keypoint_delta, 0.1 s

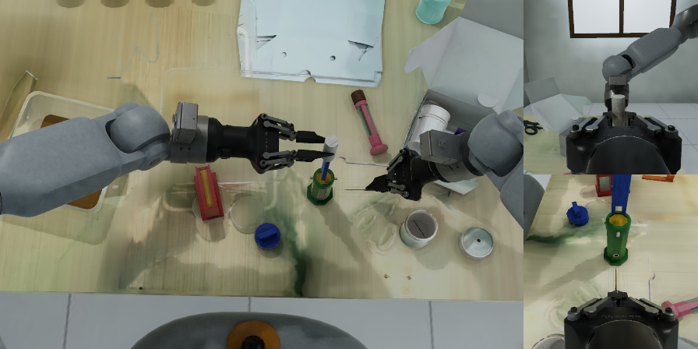R 201 1217 384, -56 83 1, 0 -1 100, 1. L 103 1011 387, 99 14 -2, -2 0 -100, 20. Camera 1251, 0 95 32, 100 0 0

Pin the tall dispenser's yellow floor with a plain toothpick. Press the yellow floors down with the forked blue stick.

R493503499498499504498499495 L501499499499500521499500481
